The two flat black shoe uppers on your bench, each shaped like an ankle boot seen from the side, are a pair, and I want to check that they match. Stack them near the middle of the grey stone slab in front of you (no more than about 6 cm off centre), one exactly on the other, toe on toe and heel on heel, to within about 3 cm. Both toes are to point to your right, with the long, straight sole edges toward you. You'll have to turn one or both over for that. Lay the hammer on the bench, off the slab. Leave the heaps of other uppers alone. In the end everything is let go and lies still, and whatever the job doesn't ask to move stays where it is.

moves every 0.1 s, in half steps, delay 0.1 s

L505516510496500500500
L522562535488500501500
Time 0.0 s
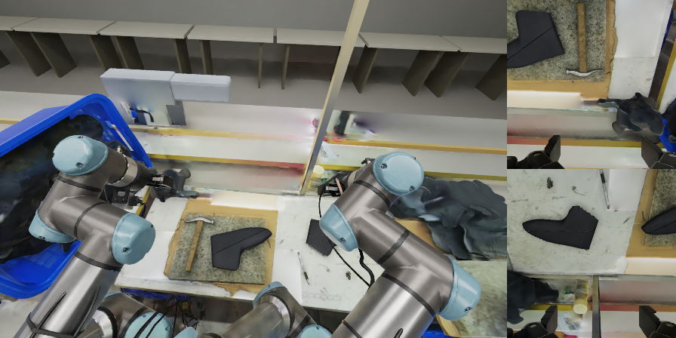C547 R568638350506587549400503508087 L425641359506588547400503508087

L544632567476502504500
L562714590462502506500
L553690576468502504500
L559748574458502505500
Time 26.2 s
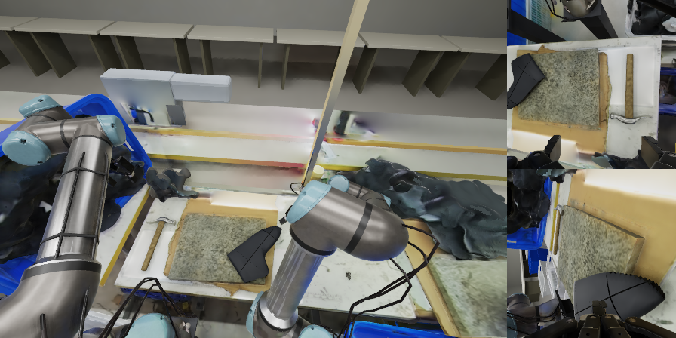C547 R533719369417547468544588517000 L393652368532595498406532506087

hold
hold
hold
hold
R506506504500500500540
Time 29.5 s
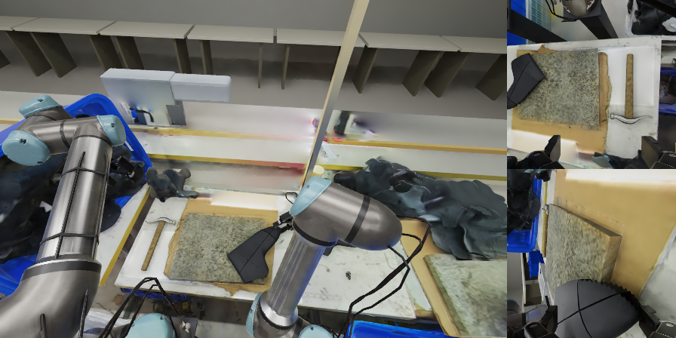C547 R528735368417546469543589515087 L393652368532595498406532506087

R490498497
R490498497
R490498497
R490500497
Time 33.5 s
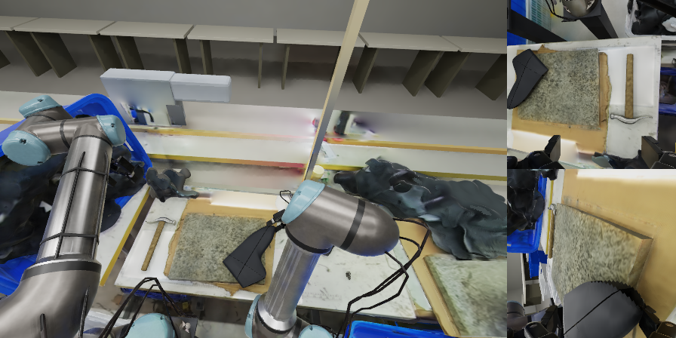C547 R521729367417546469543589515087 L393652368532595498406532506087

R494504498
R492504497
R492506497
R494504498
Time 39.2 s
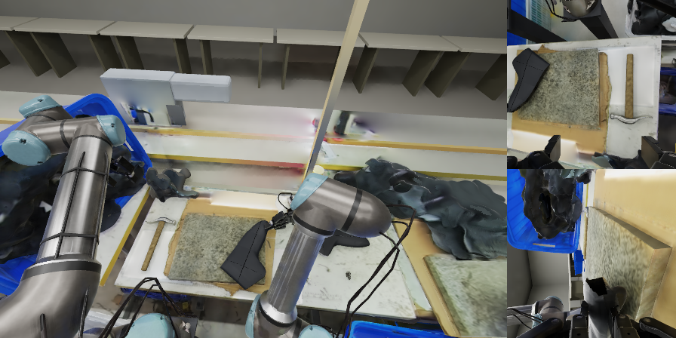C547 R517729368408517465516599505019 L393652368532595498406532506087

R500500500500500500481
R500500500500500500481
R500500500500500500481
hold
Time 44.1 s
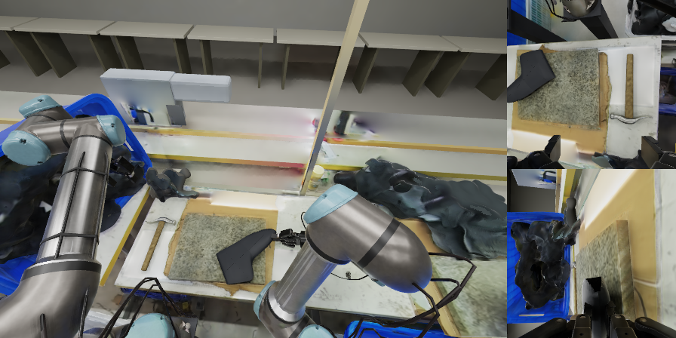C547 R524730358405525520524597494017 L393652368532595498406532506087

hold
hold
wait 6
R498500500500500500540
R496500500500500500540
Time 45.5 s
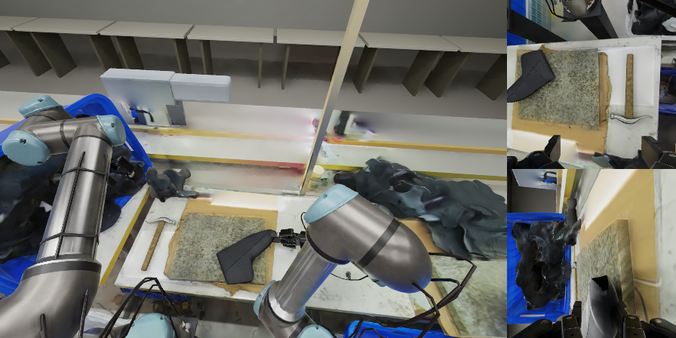C547 R524730357405525519524597494053 L393652368532595498406532506087

R508504493500458496534
R518506493500450496531
R524506500500450496524
R528506506500456496511
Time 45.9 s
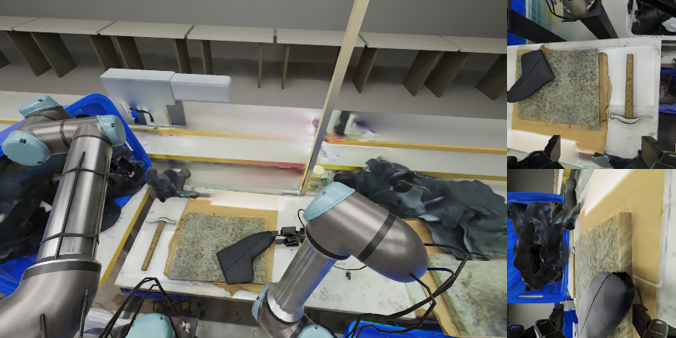C547 R525730357404526502526596498085 L393652368532595498406532506087

R527504510500462498500
R525504514500468498500
R521502511500476498500
R517502513500478498500
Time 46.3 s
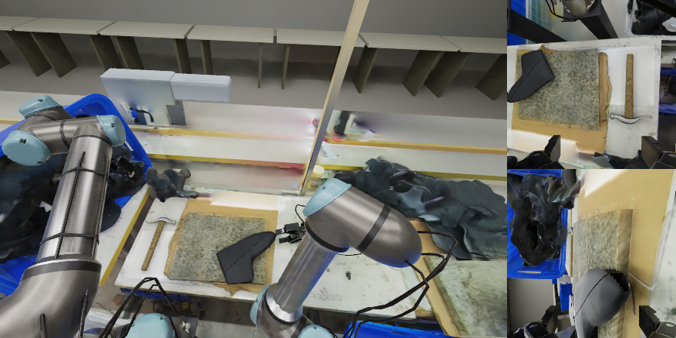C547 R529731358405527486527596503087 L393652368532595498406532506087

R515502513500482498500
R513502515500482498500
R513502515500484498500
R511502513500486500500
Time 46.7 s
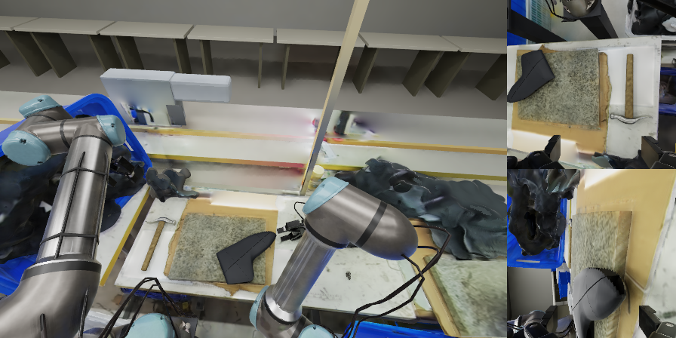C547 R530731359406528480528596505087 L393652368532595498406532506087

R509502513500486500500
R509502511500488500500
R507502510502488500500
R507502508502490498500
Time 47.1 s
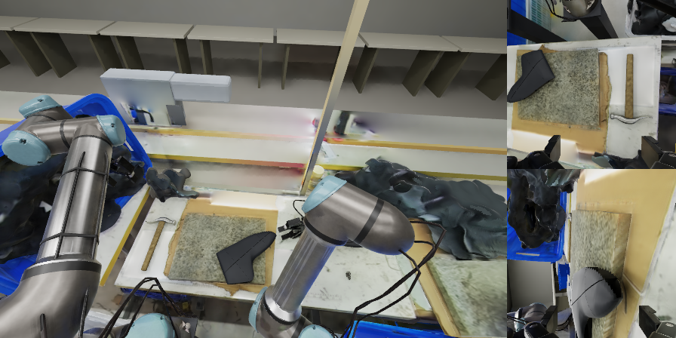C547 R531731361407528475527596506087 L393652368532595498406532506087

R505502508502490498500
R503502508500492498500
R503500508500492500500
R501500508500492500500
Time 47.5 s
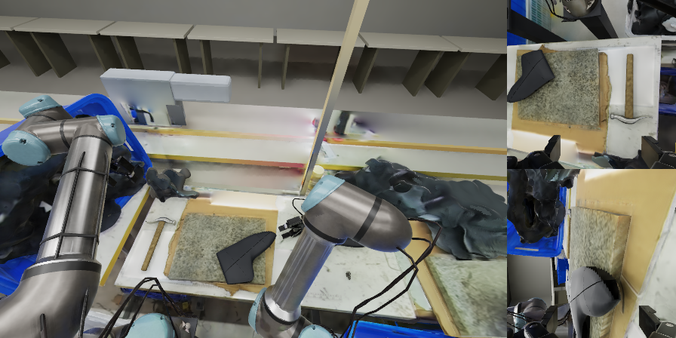C547 R532732362408529472528596507087 L393652368532595498406532506087

R501500508500492500500
R501502508500490500500
R499502508500490500500
R499502508500490500500
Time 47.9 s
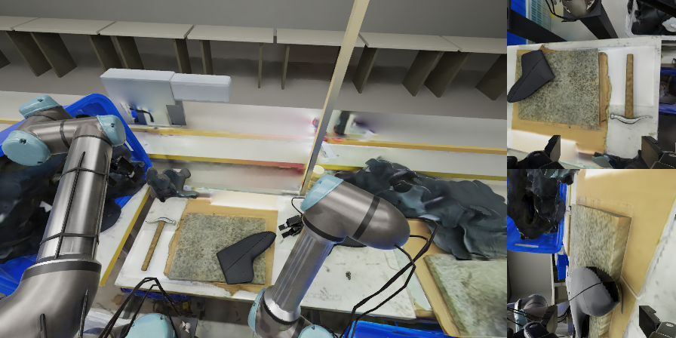C547 R532732363409528469527596508087 L393652368532595498406532506087

R499502508500490500500
R499500508500492500500
R502500506500492500500
R502500504500494500500
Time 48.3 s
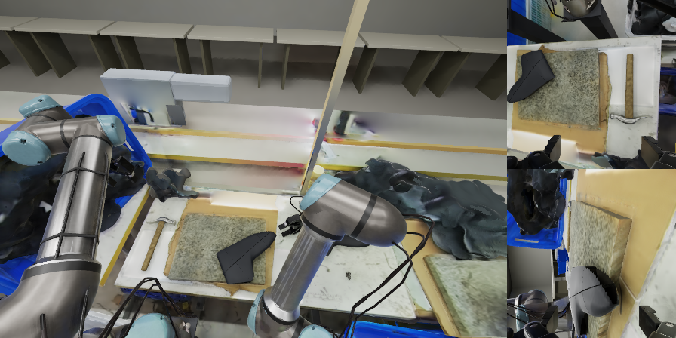C547 R532732364410528466527596509087 L393652368532595498406532506087

hold
hold
hold
hold
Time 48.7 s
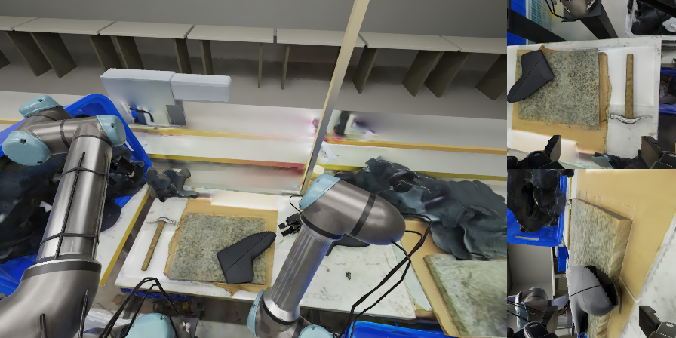C547 R532732364411528464526596509087 L393652368532595498406532506087

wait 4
R488500499
R476502496
R468502496
R462502492
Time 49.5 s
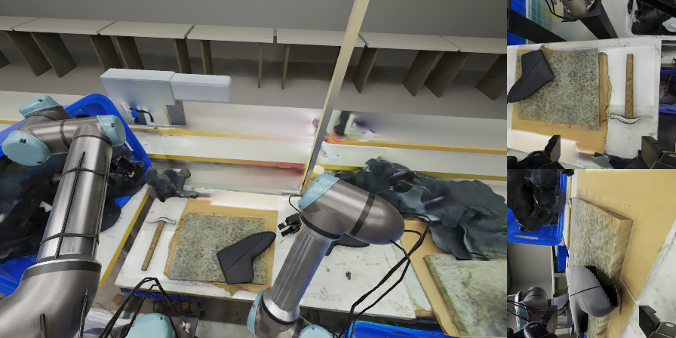C547 R531732364411528464526596510087 L393652368532595498406532506087

R459500489
R459500485
R467500488
R469498488
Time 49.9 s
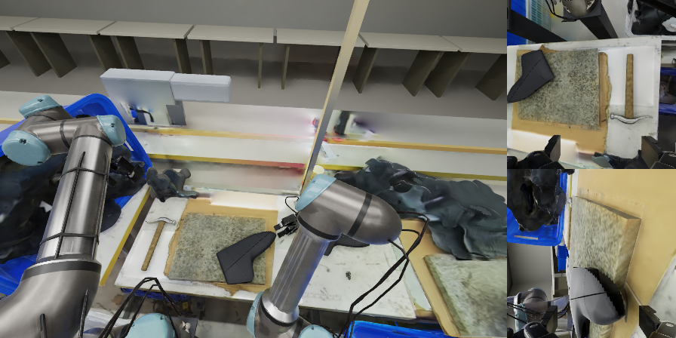C547 R526732362411528464526596510087 L393652368532595498406532506087

R471498488
R471498488
R473498488
R473498490
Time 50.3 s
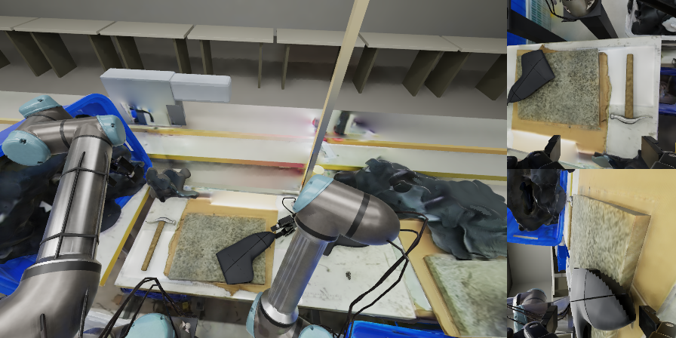C547 R523732361411528464526596510087 L393652368532595498406532506087

R475498490
R477500490
R478500493
R480500493
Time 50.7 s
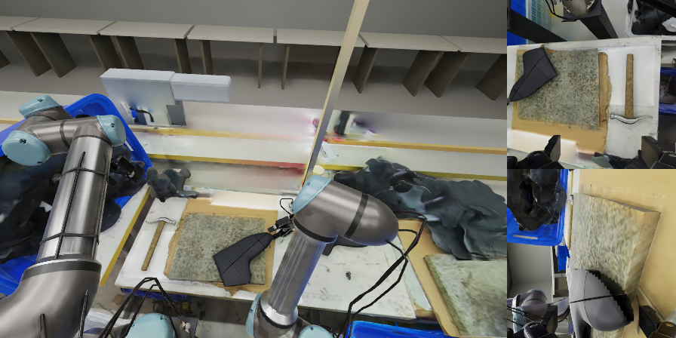C547 R520732360411528464526596510087 L393652368532595498406532506087

R482498493
R484498495
R486498495
R488498495
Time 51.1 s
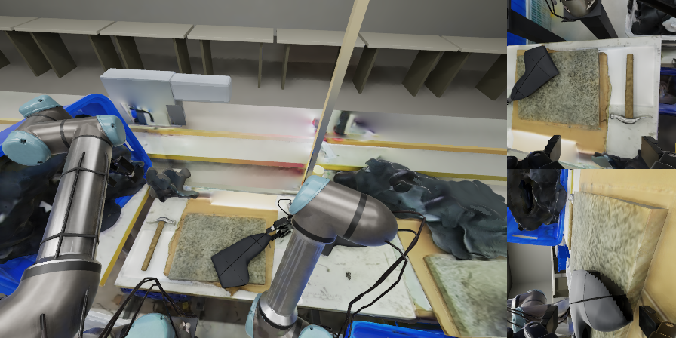C547 R518732359411528464526596510087 L393652368532595498406532506087

R490498495
R492494497
R492492497
R494484498
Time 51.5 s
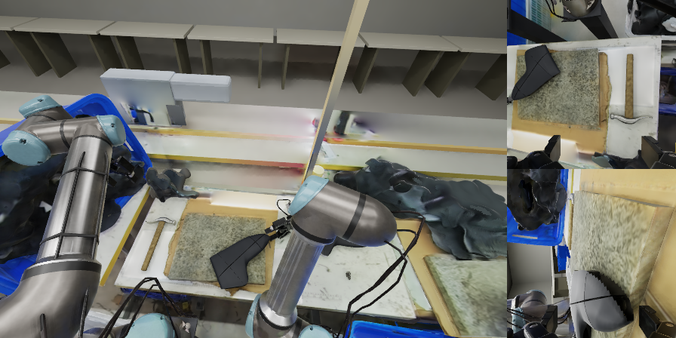C547 R517732359411528464526596510087 L393652368532595498406532506087

R496478498
R498482500
R498486500
R500492500
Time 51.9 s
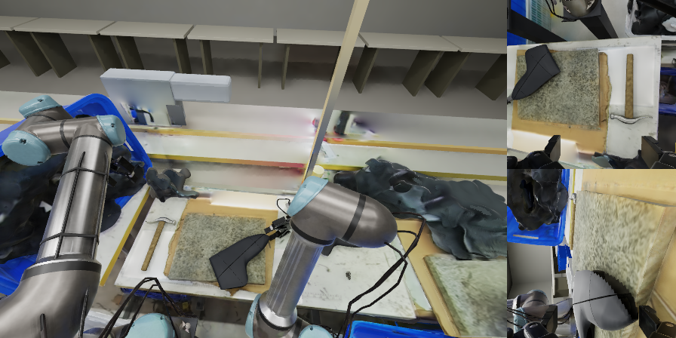C547 R516730358411528464526596510087 L393652368532595498406532506087

R500494500
R500496500
hold
hold
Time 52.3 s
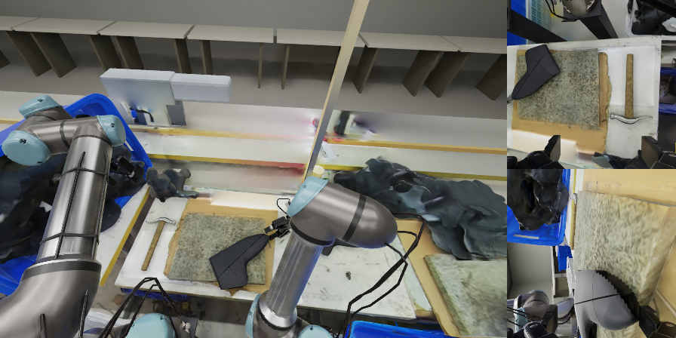C547 R516730358411528464526596510087 L393652368532595498406532506087

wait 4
R523496514500496500500
R575484543500486500500
R626470568500476502500
R640466571500474502500
R613472557500480502500
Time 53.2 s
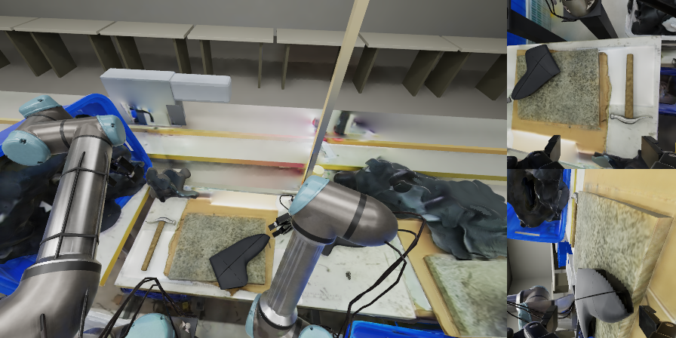C547 R525727364413528459526596511087 L393652368532595498406532506087

R576482537500486502500
R543490519500492502500
R521496509
R510500505
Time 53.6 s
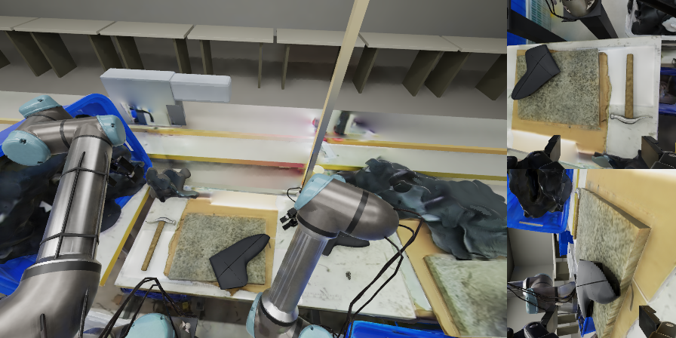C547 R534725368416527454524596513087 L393652368532595498406532506087

R506502502
hold
hold
hold
